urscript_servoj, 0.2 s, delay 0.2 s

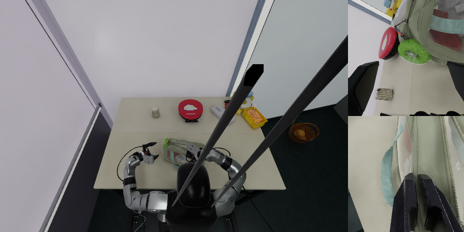R joints -63 -50 35 -21 74 69 5, 282 -2 157, 30 66 -69, 91 -42 -1, 4. L joints -14 47 16 10 -1 -41 -59, 305 188 178, 60 -74 -30, -55 -11 -83, 82. Camera -115 50 1042, 62 4 -78, 4 -100 -2
servoj([-1.1039, -0.8675, 0.6091, -0.3640, 1.2845, 1.2107, 0.0933]) # right
rq_move(243) # right
servoj([-0.2495, 0.8204, 0.2731, 0.1752, -0.0094, -0.7219, -1.0350]) # left
rq_move(0) # left

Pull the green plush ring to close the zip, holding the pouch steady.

servoj([-1.0827, -1.0246, 0.6807, -0.4067, 1.0881, 1.0366, 0.4561]) # right
rq_move(255) # right
servoj([-0.2338, 0.7481, 0.3548, 0.2968, 0.2347, -1.1281, -0.9089]) # left
